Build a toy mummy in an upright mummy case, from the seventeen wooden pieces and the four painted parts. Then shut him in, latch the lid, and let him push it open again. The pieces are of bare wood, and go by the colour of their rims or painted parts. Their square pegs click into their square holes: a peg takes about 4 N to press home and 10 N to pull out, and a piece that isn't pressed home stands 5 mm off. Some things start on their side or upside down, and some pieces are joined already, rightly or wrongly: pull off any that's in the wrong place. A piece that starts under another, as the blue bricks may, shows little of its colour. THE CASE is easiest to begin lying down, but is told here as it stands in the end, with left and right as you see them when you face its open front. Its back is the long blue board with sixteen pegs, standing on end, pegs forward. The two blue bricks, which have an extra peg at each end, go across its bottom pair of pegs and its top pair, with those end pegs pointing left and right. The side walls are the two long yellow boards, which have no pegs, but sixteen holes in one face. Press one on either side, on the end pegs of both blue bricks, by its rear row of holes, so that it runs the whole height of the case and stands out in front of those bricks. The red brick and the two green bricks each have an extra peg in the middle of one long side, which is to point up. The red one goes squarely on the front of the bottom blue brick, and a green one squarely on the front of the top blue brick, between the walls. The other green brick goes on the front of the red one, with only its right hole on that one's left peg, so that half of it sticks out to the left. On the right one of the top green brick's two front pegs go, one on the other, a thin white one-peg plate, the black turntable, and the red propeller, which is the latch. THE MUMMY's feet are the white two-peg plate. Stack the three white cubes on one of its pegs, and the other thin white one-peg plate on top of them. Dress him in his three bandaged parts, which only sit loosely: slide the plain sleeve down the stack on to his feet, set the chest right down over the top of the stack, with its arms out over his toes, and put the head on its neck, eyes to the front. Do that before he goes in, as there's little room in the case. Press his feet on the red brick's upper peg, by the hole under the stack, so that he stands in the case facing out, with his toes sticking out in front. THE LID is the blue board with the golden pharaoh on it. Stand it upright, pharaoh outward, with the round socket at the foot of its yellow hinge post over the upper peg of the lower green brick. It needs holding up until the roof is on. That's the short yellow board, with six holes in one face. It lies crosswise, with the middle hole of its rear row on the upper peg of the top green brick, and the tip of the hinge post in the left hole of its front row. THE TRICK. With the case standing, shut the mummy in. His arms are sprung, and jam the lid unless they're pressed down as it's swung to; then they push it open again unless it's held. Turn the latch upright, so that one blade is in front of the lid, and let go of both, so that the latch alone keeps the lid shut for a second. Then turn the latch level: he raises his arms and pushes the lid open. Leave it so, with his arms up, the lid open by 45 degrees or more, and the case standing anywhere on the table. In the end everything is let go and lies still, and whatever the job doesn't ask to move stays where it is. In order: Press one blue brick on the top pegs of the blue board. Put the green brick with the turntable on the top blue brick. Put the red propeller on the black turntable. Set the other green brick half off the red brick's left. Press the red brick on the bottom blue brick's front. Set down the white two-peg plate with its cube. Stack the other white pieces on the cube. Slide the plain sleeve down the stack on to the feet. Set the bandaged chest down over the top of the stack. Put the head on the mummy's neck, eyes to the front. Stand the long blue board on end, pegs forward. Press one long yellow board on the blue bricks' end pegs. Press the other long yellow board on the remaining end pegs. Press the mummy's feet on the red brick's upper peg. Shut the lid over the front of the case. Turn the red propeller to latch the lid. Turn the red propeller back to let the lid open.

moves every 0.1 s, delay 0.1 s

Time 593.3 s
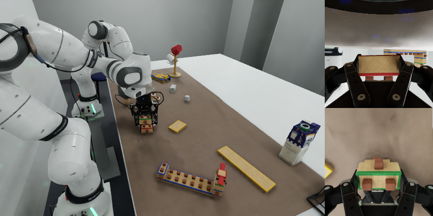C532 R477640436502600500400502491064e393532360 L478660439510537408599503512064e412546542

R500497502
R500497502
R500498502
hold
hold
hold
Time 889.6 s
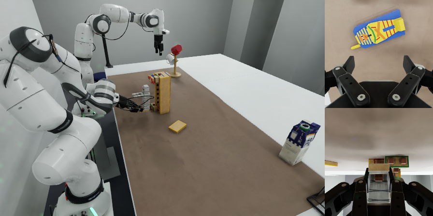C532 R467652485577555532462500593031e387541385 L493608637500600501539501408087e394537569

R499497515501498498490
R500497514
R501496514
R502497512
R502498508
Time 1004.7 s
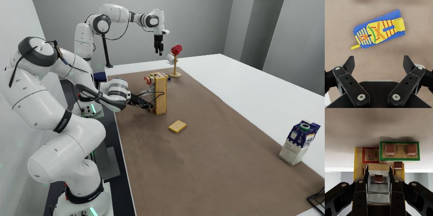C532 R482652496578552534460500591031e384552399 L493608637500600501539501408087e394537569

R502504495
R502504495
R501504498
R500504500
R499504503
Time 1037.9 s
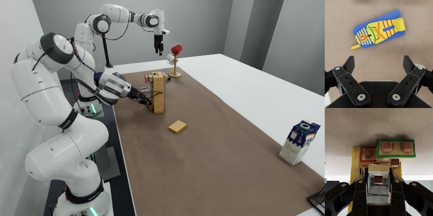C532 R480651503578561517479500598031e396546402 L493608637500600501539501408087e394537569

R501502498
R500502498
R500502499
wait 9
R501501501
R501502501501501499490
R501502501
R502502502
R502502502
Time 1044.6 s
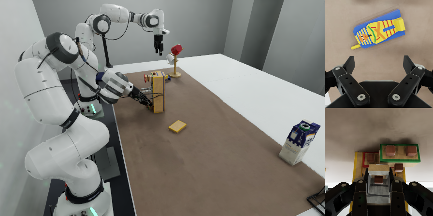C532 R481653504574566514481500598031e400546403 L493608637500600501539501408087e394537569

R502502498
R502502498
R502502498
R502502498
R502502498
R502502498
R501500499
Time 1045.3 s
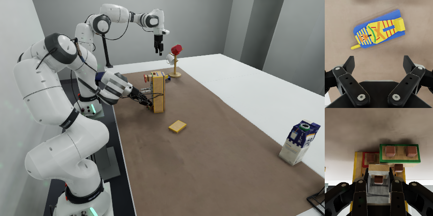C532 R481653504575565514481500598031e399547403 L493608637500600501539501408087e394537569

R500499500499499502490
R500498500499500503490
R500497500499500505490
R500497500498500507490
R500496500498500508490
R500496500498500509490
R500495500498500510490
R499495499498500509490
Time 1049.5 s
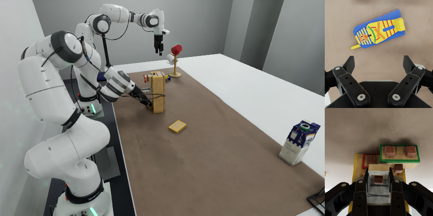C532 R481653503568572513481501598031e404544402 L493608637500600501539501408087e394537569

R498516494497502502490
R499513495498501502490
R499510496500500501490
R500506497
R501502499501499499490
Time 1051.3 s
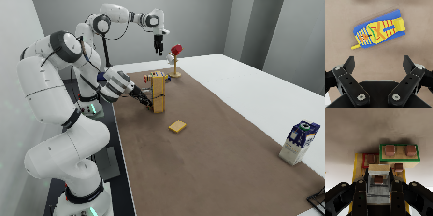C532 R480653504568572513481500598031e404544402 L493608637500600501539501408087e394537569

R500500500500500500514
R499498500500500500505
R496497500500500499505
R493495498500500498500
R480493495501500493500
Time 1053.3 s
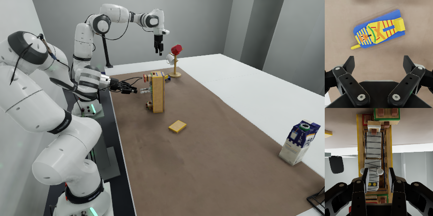C532 R458626502590539520480496598036e382544386 L493608637500600501539501408087e394537569

R501498492495502501500
R501498492495502501500
R500499493496502501500
R499500495497501502500
R499502497
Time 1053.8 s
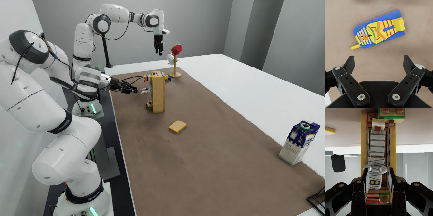C532 R459625500590539517482499598036e384543385 L493608637500600501539501408087e394537569

R499502499
R499502500
hold
hold
R502501500
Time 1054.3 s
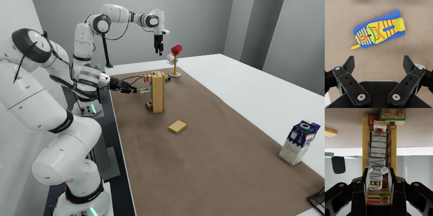C532 R458626500590541517481500598036e386542385 L493608637500600501539501408087e394537569

R502501500
R503501500
R502501500
R502501500
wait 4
R501501503500501500522
R501501505500502501522
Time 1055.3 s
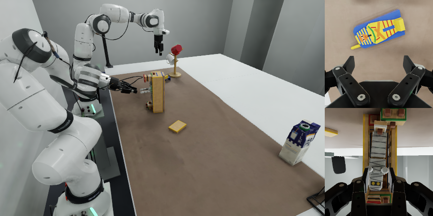C532 R459626499590541517482500598037e386542385 L493608637500600501539501408087e394537569

R510501507501502501520
R517499509501502501507
R525498510
R528498511
R520497510
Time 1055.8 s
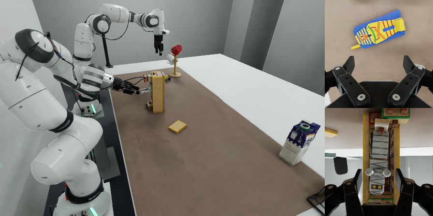C532 R466627500590542514484499599058e387542388 L493608637500600501539501408087e394537569

R518496510
R515495511
R514495511
R514495510
R512495510
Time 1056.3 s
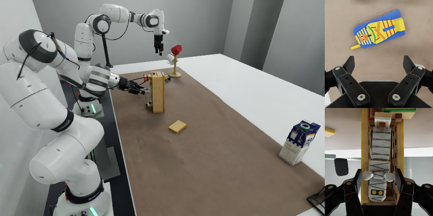C532 R472627501589543514485499599058e388543390 L493608637500600501539501408087e394537569

R511494510
R509494510
R509493510
R509494510
R507494510
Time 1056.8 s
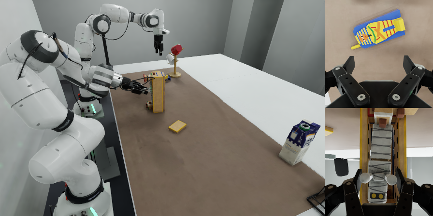C532 R476627502589543513486499599058e389544392 L493608637500600501539501408087e394537569

R505494509
R502493509
R500493508
R500493508
R500494508
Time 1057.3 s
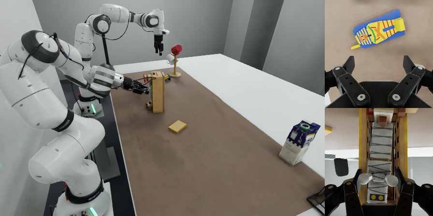C532 R478627502589543513486499599058e389544393 L493608637500600501539501408087e394537569

R501494507
R501495505
R502497503
R501498501
hold
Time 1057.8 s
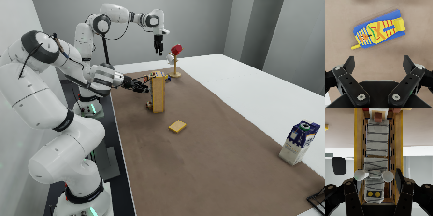C532 R478626504590542515484499599058e388545393 L493608637500600501539501408087e394537569

hold
hold
R500500499500500500460
R500500499500500500460
R500500499500500500460
R500500499500500500460
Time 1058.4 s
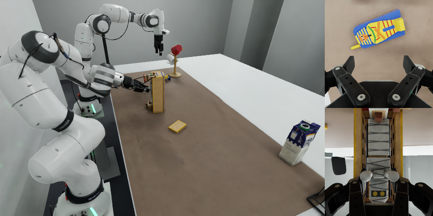C532 R478626504590542515484499599045e388545393 L493608637500600501539501408087e394537569

R500500499500500500460
R500500499500500500460
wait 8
R501501499
R502501499
R503503498
R503506498
R502509497500500501490
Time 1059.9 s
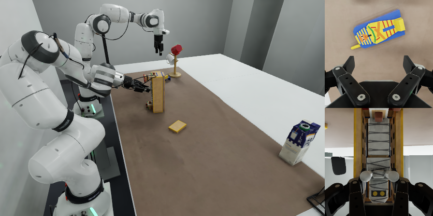C532 R478626504590542515483499599045e388545393 L493608637500600501539501408087e394537569

R501511496
R500513495499501502490
R500515495
R502514494
R503514494500501503490
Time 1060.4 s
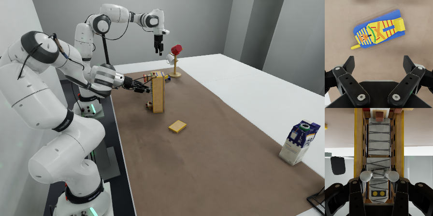C532 R478627504590542516483500598045e388545394 L493608637500600501539501408087e394537569

R501513496500501503490
R499513497500502503490
R497513496500502503490
R496513494500502503490
R498510495
R499508496500502502490
R500505498500502501490
R501501499501502500490
R501501499
R501502499
R501502499
R501502499
R501502499
R501502499
R501502499
R501502499
hold
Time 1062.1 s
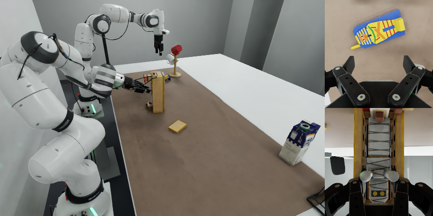C532 R479627504590541516483500598045e388545394 L493608637500600501539501408087e394537569

hold
hold
hold
hold
hold
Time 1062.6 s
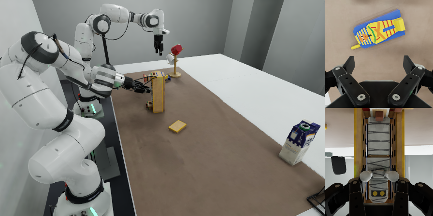C532 R479627504590541515484499599045e388546394 L493608637500600501539501408087e394537569

hold
hold
hold
hold
hold
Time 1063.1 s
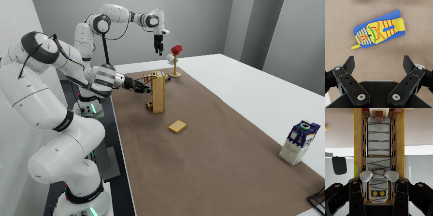C532 R479627504590541515484499599045e388546394 L493608637500600501539501408087e394537569

hold
R500500500500500500515
R500499500500500499515
R500499500500500499515
R500498500500500499510
R494495501
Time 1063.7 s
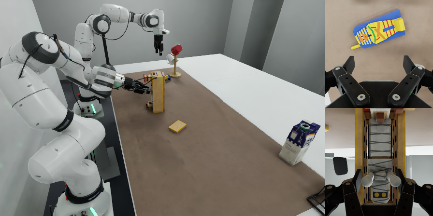C532 R479628503590541514485499599060e388546394 L493608637500600501539501408087e394537569

R487493500
R473491498
R461489496
R461489496
R463489495
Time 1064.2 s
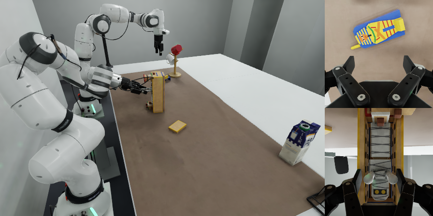C532 R473627503591540513486500599060e386546393 L493608637500600501539501408087e394537569

R470490495
R476491495
R480491495
R482491495
R484491496
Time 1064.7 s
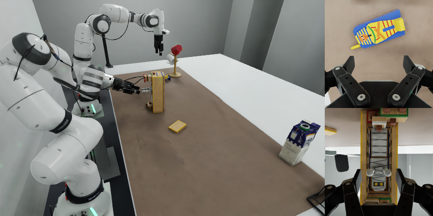C532 R463627502591539513485500599060e382546389 L493608637500600501539501408087e394537569

R486491496501499502500
R487491496501499503500
R487491496501499503500
R487491496501499503500
R489491497501499503500
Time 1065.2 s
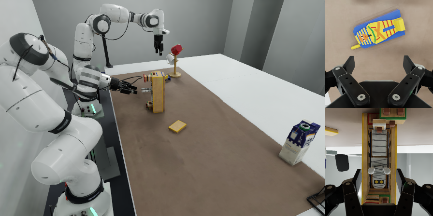C532 R459626501591539513485500599060e381546388 L493608637500600501539501408087e394537569

R492492497501499503500
R494492498501499502500
R496492498
R496492498
R496492498501499502500
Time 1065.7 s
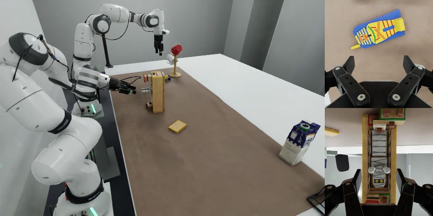C532 R458626501591539514485500599060e382545387 L493608637500600501539501408087e394537569

R496494498
R497497498
R499499498
R501501498
R502501499
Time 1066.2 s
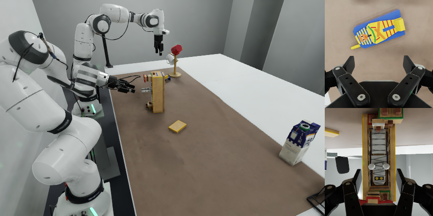C532 R456624500590541514485498599060e383544385 L493608637500600501539501408087e394537569

hold
R501499501
R500499502
R500499502
hold
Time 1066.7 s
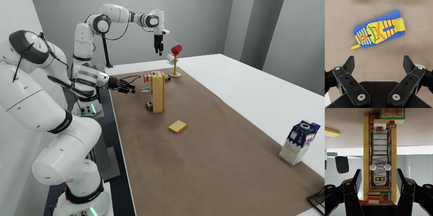C532 R457624500590541514485499599060e383543385 L493608637500600501539501408087e394537569

hold
hold
R499503487505502504528
R498506474510505508528
R501512459517509514526
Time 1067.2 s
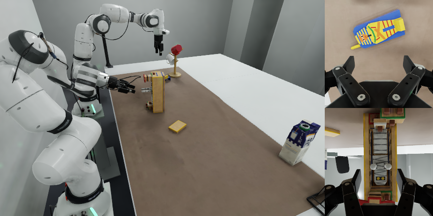C532 R457624498590541514487495599075e384542382 L493608637500600501539501408087e394537569

R503518449521512519512
R509523450523514522500
R513528453523515524500
R517529460523517524500
R519528465523519524500
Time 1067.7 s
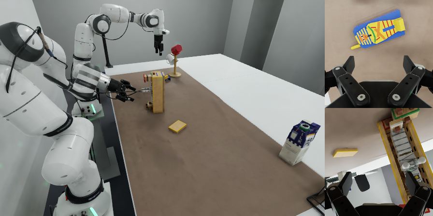C532 R461627482583553514506467594087e390535371 L493608637500600501539501408087e394537569

R520525469522521523500
R521522472522523523500
R522520475522524522500
R523518476521525521500
R524518477520526521500
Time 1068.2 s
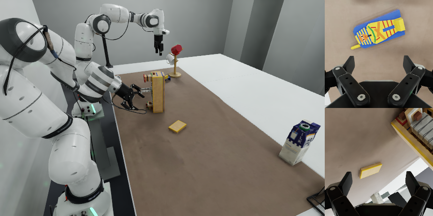C532 R472636469568572511544448574087e397531366 L493608637500600501539501408087e394537569

R524518479520527521500
R524518481519528521500
R524519482518529521500
R524519483517529521500
R525519484516530521500
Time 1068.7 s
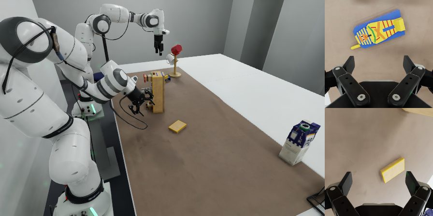C532 R484642460553585507576449540087e404529365 L493608637500600501539501408087e394537569

R526519485515531520500
R527518486514532520500
R529518489512532520500
R532516491512533519500
R535515495510533519500
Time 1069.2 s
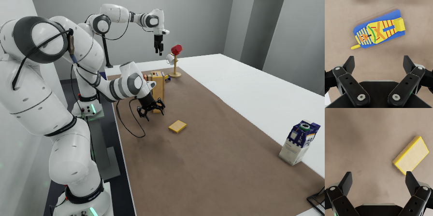C532 R494649451535594504594465500087e416527367 L493608637500600501539501408087e394537569

R537515498509534519500
R539514501507535520500
R541514505506535520500
R547514514505535520500
R552515522504535520500
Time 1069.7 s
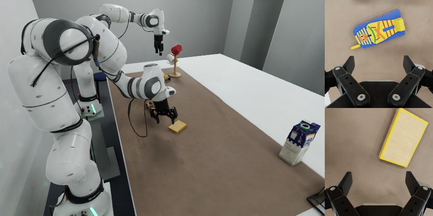C532 R508655446517599500589485458087e434528370 L493608637500600501539501408087e394537569

R549513527504530517500
R545511529503524514500
R531507524502515510500
R518501517501509506500
R509496512501505503500
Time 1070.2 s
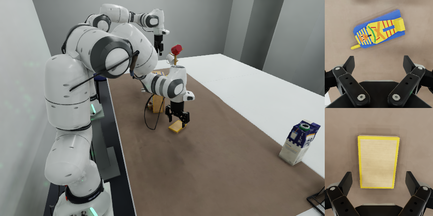C532 R521660452500600500576500435087e455533373 L493608637500600501539501408087e394537569

R505493508
R504491506
R503491505
R503493505
R501495504
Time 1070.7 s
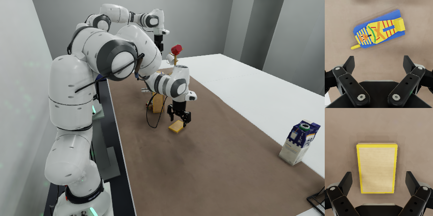C532 R523659453500600500574500433087e457535374 L493608637500600501539501408087e394537569

R500498502
hold
hold
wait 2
R500506499
R500510500
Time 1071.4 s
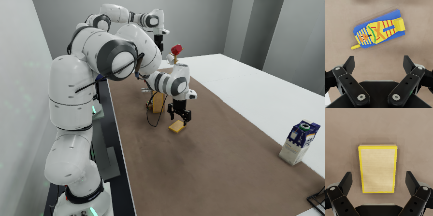C532 R523658454500600500574500433087e457535374 L493608637500600501539501408087e394537569

R499513500
R500514501
R501514501
R503514501501499499500
R503513501
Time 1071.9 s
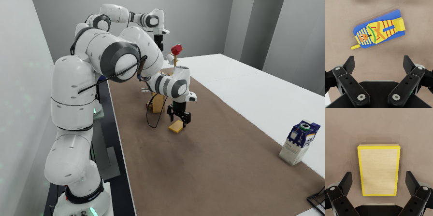C532 R522662454498600500574501432087e459536374 L493608637500600501539501408087e394537569

R504511500
R504508500
R504505499
R505504499
R505503499
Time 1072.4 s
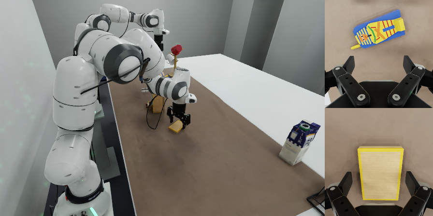C532 R521664454497600500574502433087e461537374 L493608637500600501539501408087e394537569

R505503499
R503503499
R501503499
R499503499
R498502500
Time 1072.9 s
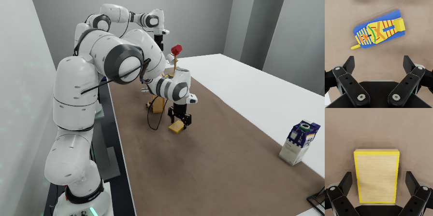C532 R523664454499600501574501433087e461537374 L493608637500600501539501408087e394537569

R498500500
hold
hold
hold
hold
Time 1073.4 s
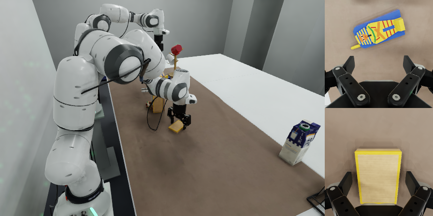C532 R523665454499600501574501433087e461537375 L493608637500600501539501408087e394537569

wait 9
R499500499499500500460
R499500499499500500460
R499501499499500500460
R499501499499500500460
R499501499499500500460
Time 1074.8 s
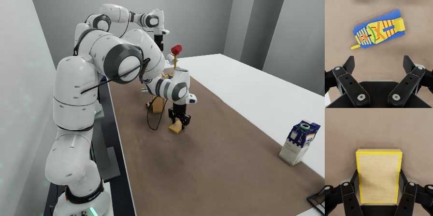C532 R523664454500600501574501433064e461537375 L493608637500600501539501408087e394537569

R499501499499500500460
R499501499499500500460
hold
hold
hold
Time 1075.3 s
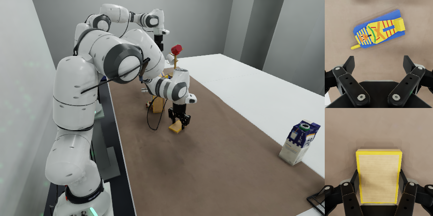C532 R523664454500600500574500433064e461537375 L493608637500600501539501408087e394537569

hold
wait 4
R500485499 L502506498498505497483
R500470499 L505513496496511495483
R505444500501493500490 L509523492493520490484
R510422503503487500490 L512531489491526487500
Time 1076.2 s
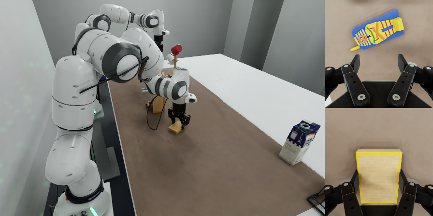C532 R522662452500600497574498433064e459536374 L493609636501600499532499405070e394537569

R513409504504480501490 L513536487490529484500
R516405503504476501490 L513536485491530483500
R518407503504473501490 L514536485492530481500
R518411504505472502490 L515535485493529480500
R519414506505471503490 L516535485494529479500
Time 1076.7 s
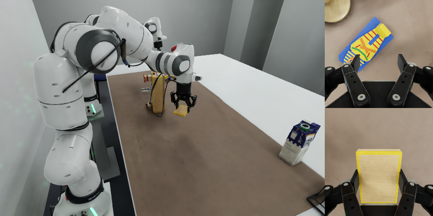C532 R529627450502600495590496457064e447530371 L498623631519597482489484402070e392538572

R519415507505471504490 L517535486495529478500
R520415507505471504490 L518536487496528477500
R520414508506470504490 L519537488497527477500
R521414508506470504490 L520538489498527476500
R522415509506470504490 L521537489499526475500
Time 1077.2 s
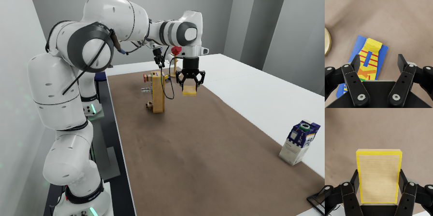C532 R534599447503600494599497487064e445529370 L502635626533589467452486413070e393539575

R521430511506474504490 L519531491500521478500
R522446512506478504490 L517525494500516481500
R519470513505485503490 L513514497500509488500
R516487514504490503490 L511506499500504492500
R512497514504493502490 L510500501500501495500
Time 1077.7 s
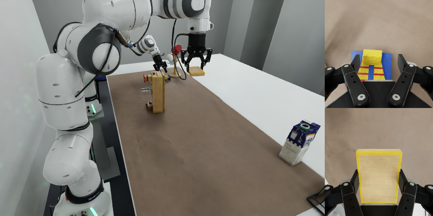C532 R538576446501600497599499510064e449531371 L505645623542580457431498428070e395542580

R509499512503494502490 L510499501499500496500
R507497511503494501490 L509499501499500496500
R506496510503494501490 L509499502499499496500
R506496508503496501490 L507500502
R505498505502497501490 L505501502
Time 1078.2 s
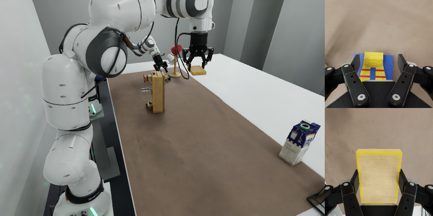C532 R540575449500600498599500514064e453532372 L506645622544579457430500428070e395542580

R503500502 L503502501
L502502501
L502501501
R499499499
R499499498 L502499501
